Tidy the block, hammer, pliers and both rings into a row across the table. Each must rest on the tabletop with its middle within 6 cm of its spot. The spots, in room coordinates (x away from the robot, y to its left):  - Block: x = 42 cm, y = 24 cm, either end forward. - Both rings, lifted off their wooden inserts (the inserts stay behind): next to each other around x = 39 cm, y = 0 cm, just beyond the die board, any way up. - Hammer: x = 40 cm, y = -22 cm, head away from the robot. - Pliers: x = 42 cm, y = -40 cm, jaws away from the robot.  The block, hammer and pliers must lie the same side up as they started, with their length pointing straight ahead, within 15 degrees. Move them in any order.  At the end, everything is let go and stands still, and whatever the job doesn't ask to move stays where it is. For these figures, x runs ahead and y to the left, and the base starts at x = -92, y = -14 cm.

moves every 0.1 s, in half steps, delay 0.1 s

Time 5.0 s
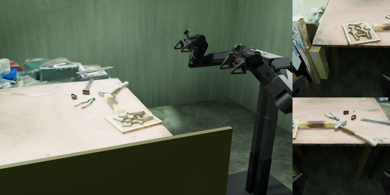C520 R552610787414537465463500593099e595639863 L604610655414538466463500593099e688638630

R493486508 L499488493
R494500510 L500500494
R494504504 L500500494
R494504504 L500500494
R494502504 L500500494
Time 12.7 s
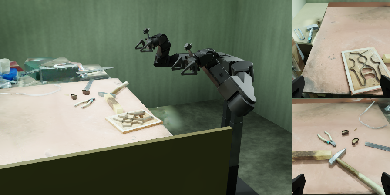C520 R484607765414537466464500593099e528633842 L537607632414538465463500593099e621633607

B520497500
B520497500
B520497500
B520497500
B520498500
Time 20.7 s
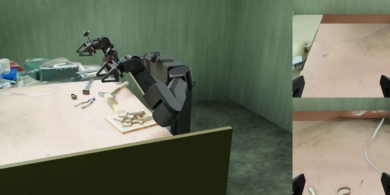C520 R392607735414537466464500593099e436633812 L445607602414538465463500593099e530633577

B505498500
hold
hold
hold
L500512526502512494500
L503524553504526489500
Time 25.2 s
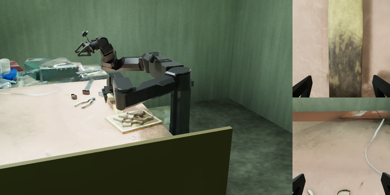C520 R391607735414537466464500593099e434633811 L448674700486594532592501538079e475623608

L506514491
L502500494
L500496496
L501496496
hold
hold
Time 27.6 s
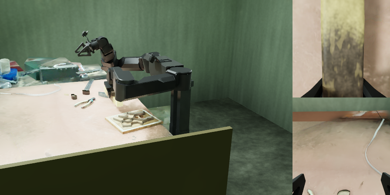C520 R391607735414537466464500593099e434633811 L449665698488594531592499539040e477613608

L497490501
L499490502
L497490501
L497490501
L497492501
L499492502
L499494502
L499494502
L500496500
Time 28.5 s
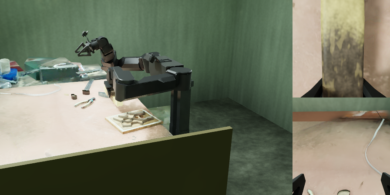C520 R391607735414537466464500593099e434633811 L449664699488594532592499539040e478613607

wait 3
L496494473500492500490
L492492443500482500490
L488488400499468502490
L491486380500462500490e587480427
L493484370500460500490e596480426
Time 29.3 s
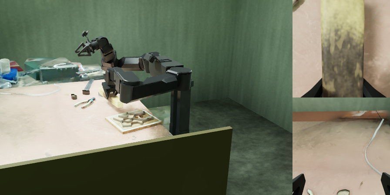C520 R391607736413537467464500593099e435633811 L446662685483594530585499553040e486612600

L489486369496460500490
L491494372498460499490
L489496371499458497490
L486498366499456497490
L479498363500454500490
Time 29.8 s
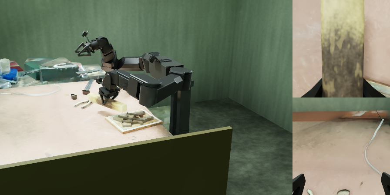C520 R391607736413537467464500593099e435633811 L445659654473594521561499579040e509610585

L478500360500454500490
L477502356498454499490
L478502356499454497490
L478502354499452497490
L478502354498452499490
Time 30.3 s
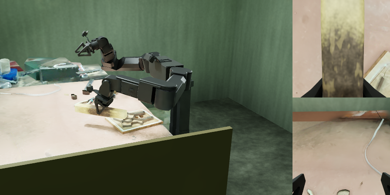C520 R391607736413537467464500593099e435633811 L441659621468594511529499596040e525611579

L481502353498452499490
L483502352498452499490
L484502350500452500490
L485504352501452498490
L487504353499452497490
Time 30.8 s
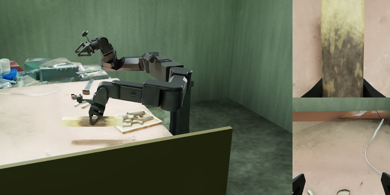C520 R391607736413537467464500593099e435633811 L436659589466594498491499600040e530612578

L491524382499464497490
L491540415499474497490
L496566460500486496490
L498588488500496494490
L503586503499500491490
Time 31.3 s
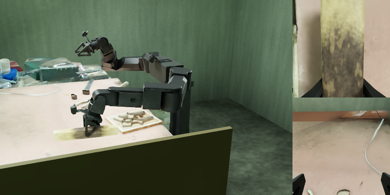C520 R391607736413537467464500593099e434633811 L434663566464593489468499595040e530613577

L503570503500500494490
L500552504
L500542504
L500532504
L500522504500500494490
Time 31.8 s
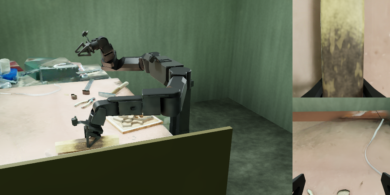C520 R391607736413537467464500593099e434633811 L435675566466593489467499594040e528617577

L500518504
L499518504
L499518502
L501518503
L499512502
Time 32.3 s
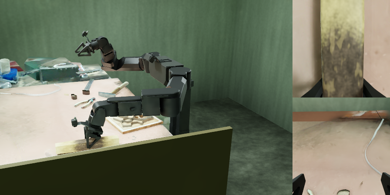C520 R391607736413537467464500593099e434633811 L435676567467594489468499595040e528618577

L500506500
L501504498
hold
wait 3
R503528510504490489500 L500498500500500500529
R506558522508478480500 L500498500500500500529
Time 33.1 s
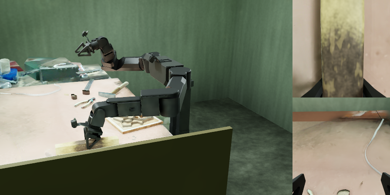C520 R391608735415539464461500592099e436633813 L435677567468594489468500595041e527618577

R505592552515474474500 L500476500500500500526
R505610562520470467500e594502600 L502452501500500500507
R500620569525470465493e593480591 L498434499
R495620578532470468493 L494420500
R497632566531468465493 L496412499
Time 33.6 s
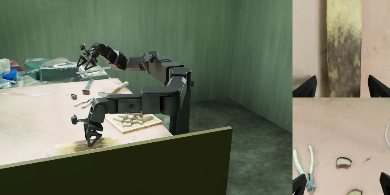C520 R396639744449570450429498570092e452636830 L435669567469595490467500595067e528614578

R496628565532470468500 L498404499
R495610561530476473500 L513380494498500506513
R495594550526480478500 L528368494498500506513
R495550530514490486500 L539384494498500506518
R492516514505502493500e501478503 L546408488500500506512
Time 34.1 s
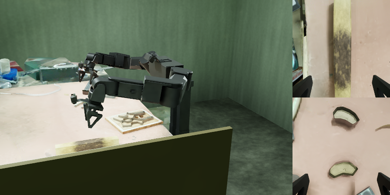C520 R397662755475588459414499551089e458635834 L438646567469595489467500594081e531607578

R497498503e501478503 L532454495499502502506
R499492508 L513480501e516482502
R498490506 L503494508e507484503
R499494504 L506494507
R499492504 L506496507
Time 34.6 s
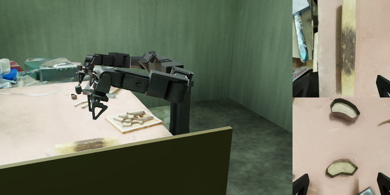C520 R396664755477589460414501551089e457633834 L443637564468594489466500594089e536603579

R499496504 L503496508
R499496502 L504496506
L503496503
L504498501
hold
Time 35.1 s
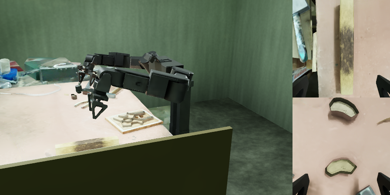C520 R396664756477589461414500551089e457633834 L443637566468594489468500595089e536603579

hold
hold
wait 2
R500508494500486500500
R502518490500472500500
R496528494498484499500
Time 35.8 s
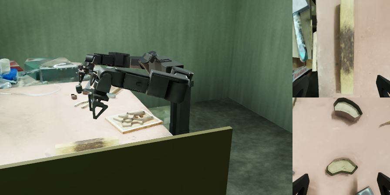C520 R397664756479589459410499544089e457633834 L443637566468594489467500595089e537603579

R494538493
R502546494
R504550495e496496499
R504546495e496494499
R503542503
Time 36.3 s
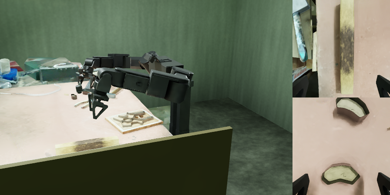C520 R396672754481588457409500540089e457634834 L443637566468594489467500595089e537603579

R500528500
R501530503
R503526503
R505518504
R502510501
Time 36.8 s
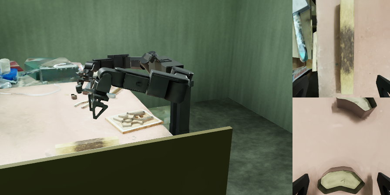C520 R396676754481588457408500540089e457634833 L443637566468594489467500595089e537603579

R504510501
R504510501
R504510501
R502508501
R503504499
R501502498
hold
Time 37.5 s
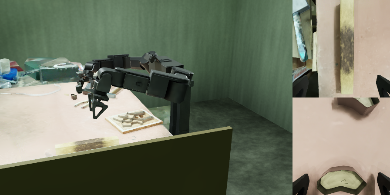C520 R396677754481588457408500540089e457634833 L443637566468594489467500595089e537603579

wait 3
R500498500500500500460
R500498500500500500460
R500498500500500500460
R500498500500500500460
R500498500500500500460
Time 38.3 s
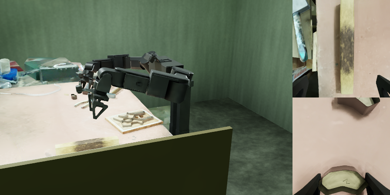C520 R396678755481589457408500540057e457634833 L443637566468594489467500595089e537603579

R500498500500500500460
R500490500
R500480500
R498460499
R499442497
R496426494
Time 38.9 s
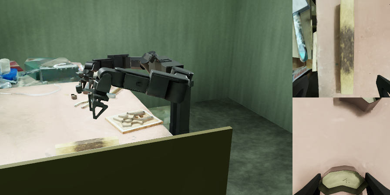C520 R397676755484590459408502540057e457634833 L443637566468594489467500595089e537603579

R494418493496500505490
R495440491496498505490
R497466492495498507490
R500486496
R501488496
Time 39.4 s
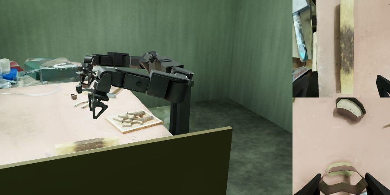C520 R396666756482589459409501541057e456632833 L443637566468594489467500595089e537603579

R500486494
R500486494
R501488496
R501490498
R501492498
R499494497
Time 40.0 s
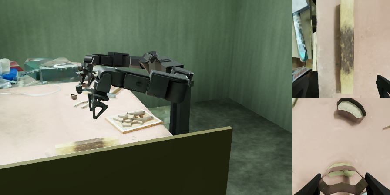C520 R396665755482589458409500541057e456632833 L443637566468594489467500595089e537603579

R501494498
R500496500
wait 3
R505494472
R510492444500498500490
R522490395500490500490
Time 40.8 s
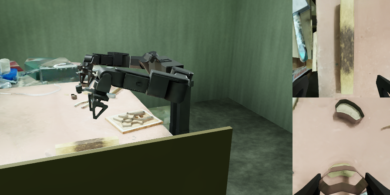C520 R396664753481589458410501543057e455632832 L443637566468594489468500595089e537603579

R529492372500490500490
R535488357497486501490e421506423
R537492362500486500490e422494415
R532492371504490501490
R532496364503490499490
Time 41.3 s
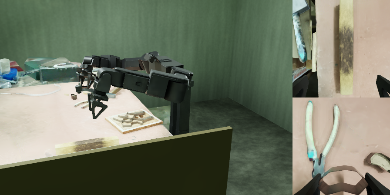C520 R401660724482588457408500539057e438636815 L443637566468594489468500595089e536603579

R536500359501488498490
R533500362500490500490e440474386
R531504368503492499490e449462385
R523506376506494500490
R524510370503494499490
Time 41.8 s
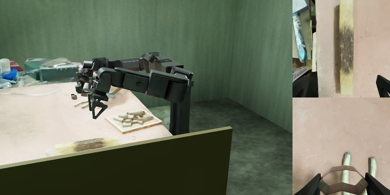C520 R409658690484588455406500533057e423633788 L443637566468594489468500595089e536603579

R524514368503494497490
R519508370503496499490e484462373
R517506369502496501490e494454373
R514506377506496502490
R517512371
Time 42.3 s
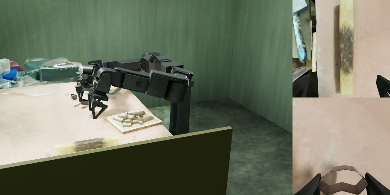C520 R416658654488588454404501527057e419627753 L443637566468594489468500595089e536603579

R517514369504498500490
R515508368502496501490
R507514389e534476391
R502528413e533482410
R494554457506502500490
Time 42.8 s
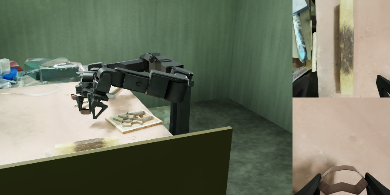C520 R422660626490587453403501523057e423625727 L443637566468594489468500595089e536603579

R490570483
R494572500
R496568505505504498490
R496548505
R496538505
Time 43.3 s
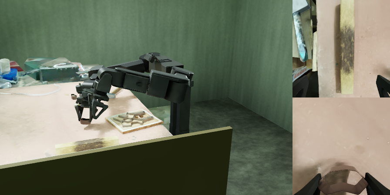C520 R422671621490588453403501523057e426629721 L443637566468594489467500595089e537603579

R496540505
R496544505
R496536505
R496524505
R496514505
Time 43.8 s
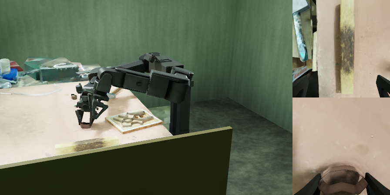C520 R422676621490588454403501524057e426632721 L443637566468594489467500595089e537603579

R496514505
R497514503
R497514503
R497512503
R499506502
R499502502
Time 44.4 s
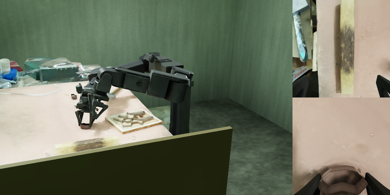C520 R421677621489588454403501524057e426632721 L443637566468594489467500595089e537603579

hold
hold
R500502500500500500514
R500502500500500500513
R500502500502500501512
R500496500
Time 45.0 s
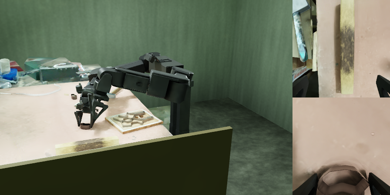C520 R421679621489589455403501524067e426632721 L443637566468594489467500595089e537603579

R499490497
R501490498
R501492498
R501470498
R501448498
R500428496
R502420494
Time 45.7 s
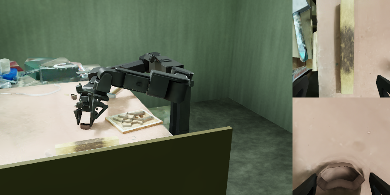C520 R420673622488589456403499525068e426629721 L443637566468594489467500595089e537603579

R507414503
R510406513
R519430561498498499500
R519462609500502500500
R518490643
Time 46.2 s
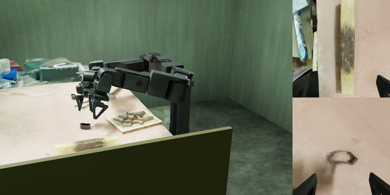C520 R423658628488589457403499526068e424621727 L444637565468594489467500594089e537603579

R530498639503498497500e471486626
R544498632503496497500e483476618
R535492633503496503500
R534490636504496501500
R533494638504498500500
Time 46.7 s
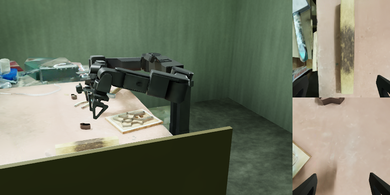C520 R427658666488591461404501529068e419618761 L443637565468594489467500595089e537603579

R535492634503498499496e518470628
R532488636502500501500e527464631
R523486641504502506500
R531496637504500500500
R532496636504500500500
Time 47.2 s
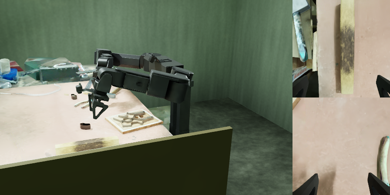C520 R433656696488592463405500531064e425614789 L443637565468594489467500595089e537603579

R528492634502502501500e579484641
R528494636503502499500e597484644
R522492638504504501500
R524506634504506500500
R524514628503506499500
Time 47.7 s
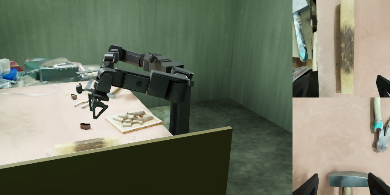C520 R439657733489594467405500532064e448614825 L443637565468594489467500595089e537603579

R520530601
R515546575501506498500
R514534536
R513514511502502494500
R506500500
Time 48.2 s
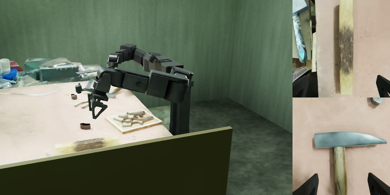C520 R441663749488594468406500535064e469617840 L443637566468594489468500595089e536603579

R506500500
R506500500
R504500500
R504500500
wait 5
R503514499500496500500
R504528500500494500500
R505540504
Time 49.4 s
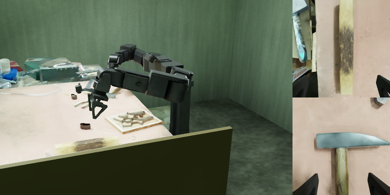C520 R442665749489594467406500533064e469617840 L443637566468594489468500595089e536603579

R501544503
R502544505
R502542505
R500534504
R500528504
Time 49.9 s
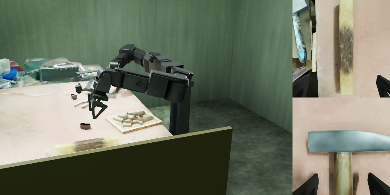C520 R443676749489594467405500532064e467618840 L443637566468594489468500595089e536603579

R497514503
R497504503
R493498502
R495498502
R495498502
R495498502
R496498500
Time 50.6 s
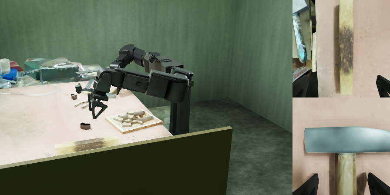C520 R443678749490594468405501532064e467618839 L443637566468594489468500595089e536603579

R496498500
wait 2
R497498501500500500460
R498498499500500500460
R500498500500500500460
R500498500500500500472
